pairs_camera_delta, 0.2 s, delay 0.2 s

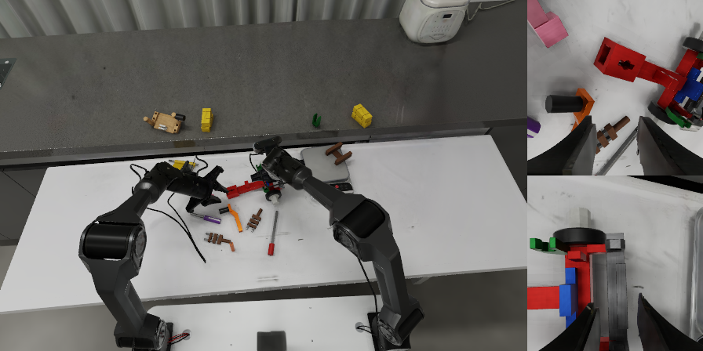R 46 -4 1007, 6 14 99, 95 -31 -1, 26. L -127 59 970, 58 25 78, 60 -77 -20, 29. Camera 933, -2 -53 -85

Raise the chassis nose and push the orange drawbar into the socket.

R: position x=+0 y=+0 z=+0 grip=-1 | L: position x=-10 y=+9 z=+1 rotation rx=-11.9 ry=-5.6 rz=-16.9
